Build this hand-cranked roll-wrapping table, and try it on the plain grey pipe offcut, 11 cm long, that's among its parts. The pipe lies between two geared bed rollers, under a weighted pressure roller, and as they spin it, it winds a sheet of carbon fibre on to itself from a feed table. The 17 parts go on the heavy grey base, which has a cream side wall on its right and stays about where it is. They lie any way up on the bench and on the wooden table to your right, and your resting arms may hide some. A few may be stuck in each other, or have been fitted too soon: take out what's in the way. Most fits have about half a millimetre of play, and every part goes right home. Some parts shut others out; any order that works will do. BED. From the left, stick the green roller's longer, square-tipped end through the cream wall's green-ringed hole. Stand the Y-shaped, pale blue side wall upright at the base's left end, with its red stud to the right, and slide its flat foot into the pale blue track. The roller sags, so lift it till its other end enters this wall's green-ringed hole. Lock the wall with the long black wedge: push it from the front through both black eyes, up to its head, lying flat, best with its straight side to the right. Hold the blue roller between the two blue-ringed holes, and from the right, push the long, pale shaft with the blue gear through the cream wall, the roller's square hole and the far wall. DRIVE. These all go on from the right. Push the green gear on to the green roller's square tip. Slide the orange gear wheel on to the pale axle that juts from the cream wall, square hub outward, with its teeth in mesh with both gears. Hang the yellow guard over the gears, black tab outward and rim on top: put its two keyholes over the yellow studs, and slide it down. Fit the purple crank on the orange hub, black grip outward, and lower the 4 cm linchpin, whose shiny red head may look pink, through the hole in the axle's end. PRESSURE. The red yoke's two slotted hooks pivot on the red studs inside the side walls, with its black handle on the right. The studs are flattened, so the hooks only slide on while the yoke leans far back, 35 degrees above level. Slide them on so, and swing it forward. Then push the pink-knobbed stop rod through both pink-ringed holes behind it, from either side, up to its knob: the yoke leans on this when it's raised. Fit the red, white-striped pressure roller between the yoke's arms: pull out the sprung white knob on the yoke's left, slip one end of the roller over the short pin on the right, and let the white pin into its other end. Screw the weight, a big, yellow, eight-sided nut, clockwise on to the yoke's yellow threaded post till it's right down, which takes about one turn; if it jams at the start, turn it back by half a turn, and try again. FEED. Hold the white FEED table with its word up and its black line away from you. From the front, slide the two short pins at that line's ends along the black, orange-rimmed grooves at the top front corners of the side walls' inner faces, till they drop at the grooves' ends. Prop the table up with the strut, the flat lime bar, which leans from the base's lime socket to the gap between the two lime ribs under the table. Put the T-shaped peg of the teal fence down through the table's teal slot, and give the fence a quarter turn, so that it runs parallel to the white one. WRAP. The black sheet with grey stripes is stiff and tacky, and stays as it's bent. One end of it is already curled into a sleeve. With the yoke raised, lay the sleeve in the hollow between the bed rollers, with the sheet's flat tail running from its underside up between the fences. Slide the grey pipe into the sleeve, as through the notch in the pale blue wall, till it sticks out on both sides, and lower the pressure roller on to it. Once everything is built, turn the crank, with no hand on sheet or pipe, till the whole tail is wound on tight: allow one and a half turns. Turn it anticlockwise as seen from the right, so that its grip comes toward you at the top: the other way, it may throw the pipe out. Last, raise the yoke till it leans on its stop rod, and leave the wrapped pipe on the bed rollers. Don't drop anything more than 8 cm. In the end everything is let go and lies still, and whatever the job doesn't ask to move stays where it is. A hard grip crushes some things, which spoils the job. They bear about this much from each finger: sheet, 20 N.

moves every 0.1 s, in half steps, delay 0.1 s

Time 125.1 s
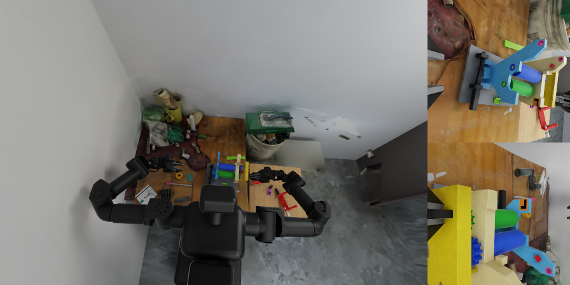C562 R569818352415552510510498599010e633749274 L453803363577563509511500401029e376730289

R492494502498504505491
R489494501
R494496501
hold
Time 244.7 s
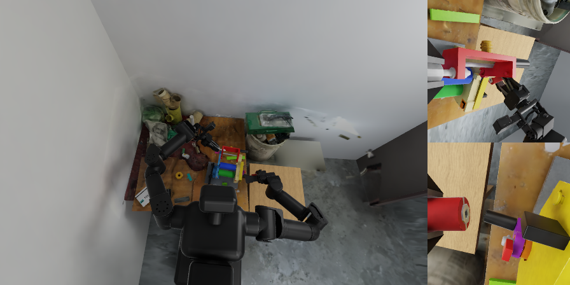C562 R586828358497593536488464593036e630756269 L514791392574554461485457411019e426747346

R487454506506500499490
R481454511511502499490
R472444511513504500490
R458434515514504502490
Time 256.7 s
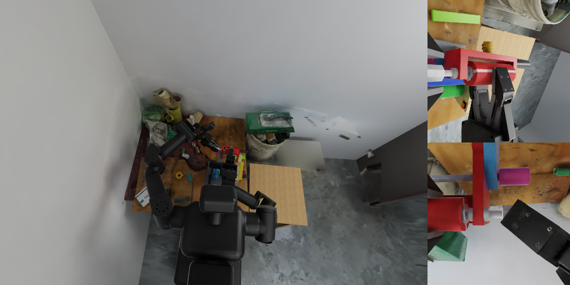C562 R536792390516541590508409540036e582792293 L514791392574555462485458411033e426746346

R501496502
R502496499
R501496497
R501498497
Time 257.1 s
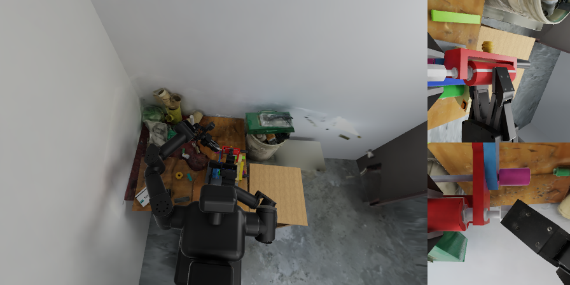C562 R536792390516541590507409541036e582792293 L514791392574555462485458411033e426746346

R501500497
R502502499
R500504500
R501504502
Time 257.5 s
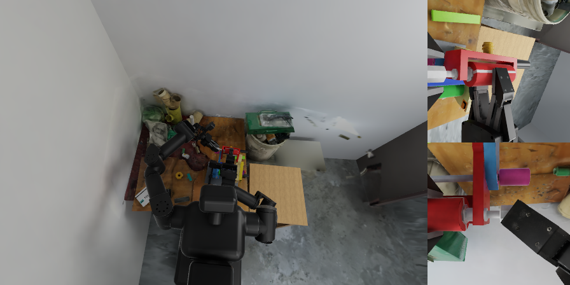C562 R536792390516541590507409540036e582792293 L514791392574555462485458411033e426746346

R502504504
R501502502
R500500500
hold
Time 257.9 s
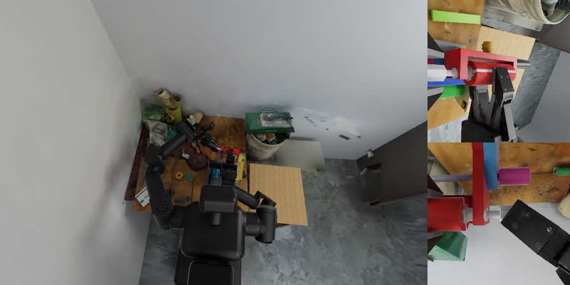C562 R536792390516541590507409540036e582792293 L514791392574555462485458411033e426746346

hold
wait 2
L487492506
L475482512
L467476520
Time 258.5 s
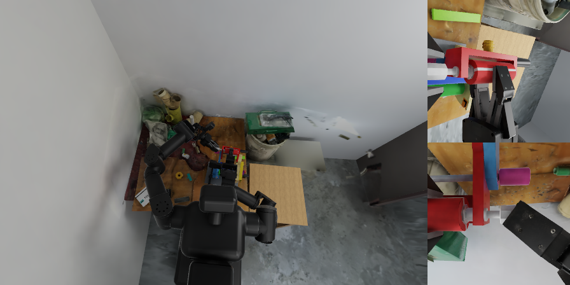C562 R536792390516541590507409540036e582792293 L511789393574554461485457411033e425746346

L470476521
L476504511
L480534500
L481550493498498501473
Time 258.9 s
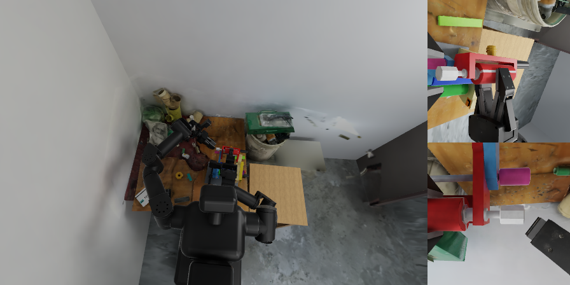C562 R536792390516541590507409540036e582792293 L507789395574554461484458411033e423745345

L481550493498498501473
L484548494501500502483
L484544494
L489530496
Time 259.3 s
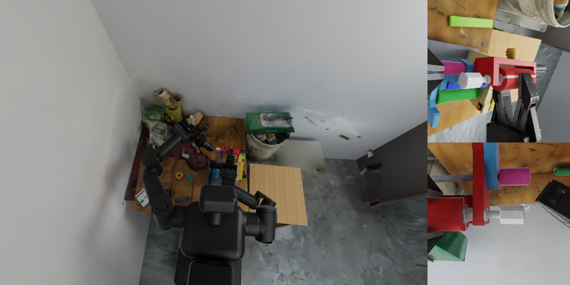C562 R536792390516541590507409540036e582792293 L504799393574555461484458411002e422749343

L495524498
L499522498
L501522497
L507512497e505516497
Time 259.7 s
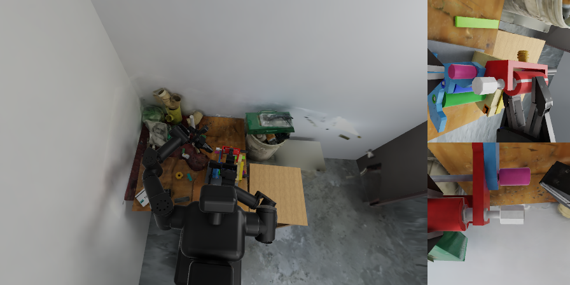C562 R536792390516541590507409540036e582792293 L503803393574555462485458411002e422751342

L512504497
L516496497
L511498499
L511500499
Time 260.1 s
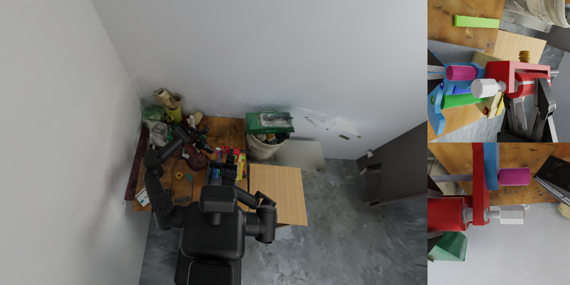C562 R536792390516541590507409540036e582792293 L505804392574555461485458411002e423753342

L511500499
L513498499
L508498498
L504496500
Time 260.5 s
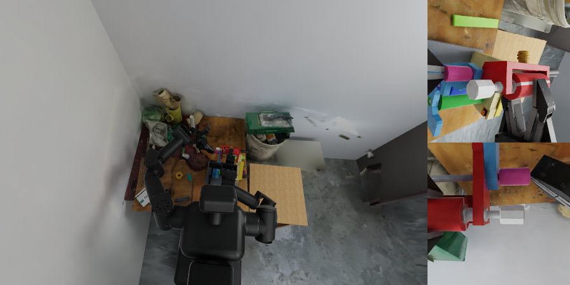C562 R536792390516541590507409540036e582792293 L506804392574555461485458411002e423753342

L503498501
L503498501
L503498501
L503498501
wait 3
R500500500500500500514 L471496498
R500500500500500500513 L441492497
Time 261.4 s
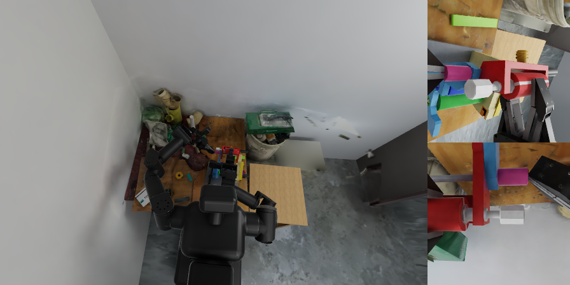C562 R536792390516540590508409540037e582792293 L505803392574555461485458411002e422752342

R497502499500500500510 L453496498
R493504499 L457502489499494503500
R492502497 L444506480499492503500
R495502498 L443508487499492503500
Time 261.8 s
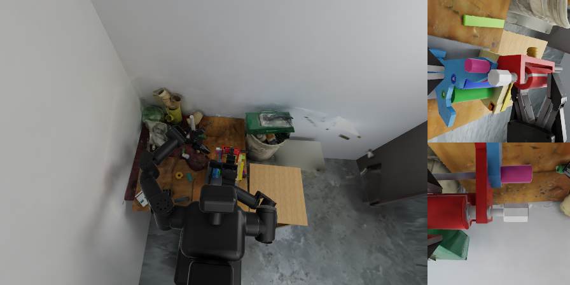C562 R537792390517540590508408539047e582792293 L494803390575556464489458410002e414752338

R495502498 L449514480500490504500
L444518473501488506500
L433522469502486508500
L461512478500492504500
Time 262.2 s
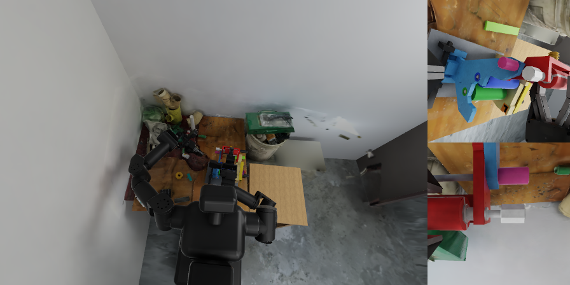C562 R536792390516540590508408540047e582792293 L483806386575559472498458409002e403751331

L460512476500492504540
L448514473501486506540
L430520468500484509540
L461512478500492504540e472502464
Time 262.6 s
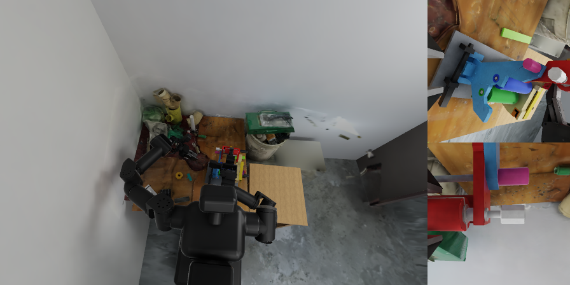C562 R536792390516540590508409540047e582792292 L473809381575562478508459409044e395749323

R498490481 L463512477500492504535e474502463
R494482463 L451516470501488506520
R492482455 L431522466500484509507
R496492473 L460512476500492504500
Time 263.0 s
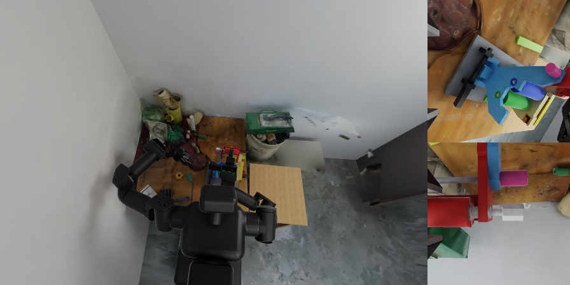C562 R535789384516540590507408539047e583793291 L463812377574566485518460410078e388747314

R504498485501490493500 L462512476499494507500
R511498486503482488500 L451514470500490509500
R517494485505480487500 L434520462501486511500
R512494492503488492500 L461514474501492506500
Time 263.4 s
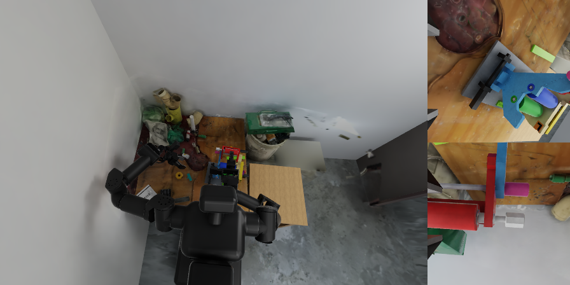C562 R537788381509538592498408538047e590791288 L453815372571570491527462412078e383743307

R512496497502488490500 L464514470499494507500
R513496499505480487500e558474486 L453516465500490509500
R521496497507478486500e569464483 L436522457499488512500
R516500497503490492500 L462514471499494507500
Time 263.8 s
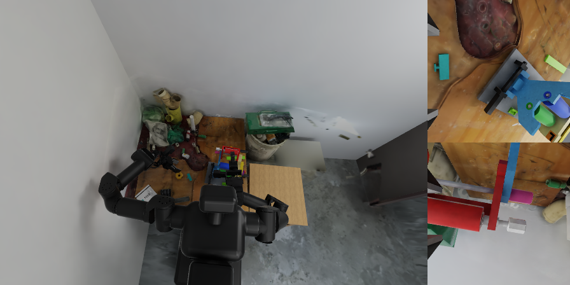C562 R539788380500534594486407534047e601786286 L444818366567574497535464413078e379737299

R514500496502490490500 L464514470499494507500
R513498499503482488500 L452516463500490509500
R522498499504478485500 L437522454497488512500
R515496500505488491500 L464514470497494508500
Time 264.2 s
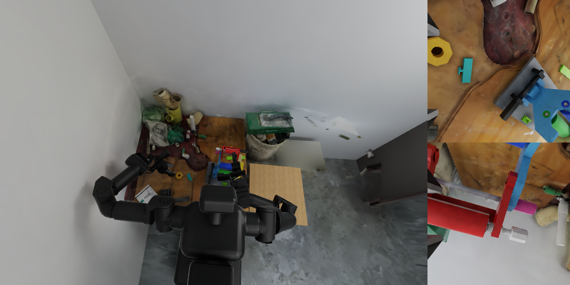C562 R541788380492533594475408530047e611779284 L434821360563578501543467416078e377731293

R516496497505488491500 L464514470499494507500
R514498496503482488500 L452516463501492511500
R523498498503480483500 L438522452498490514500
R516492501505488491500 L466514469497494508500
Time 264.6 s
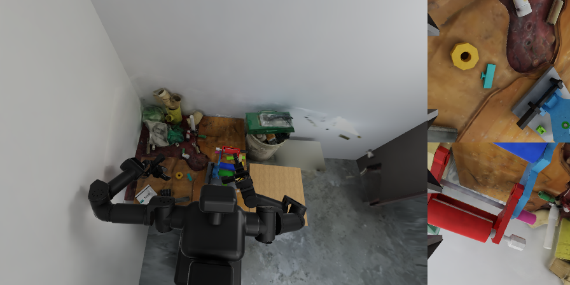C562 R543789379483532593464410524047e620770282 L425823354557582505550470419078e375726288

R518494501505490491500 L463514469497494508500
R514498498506482489500 L452516463499492512500
R524496500506480484500 L439520453498490514500
R516494501502490490500 L465514468500496509500e500472491
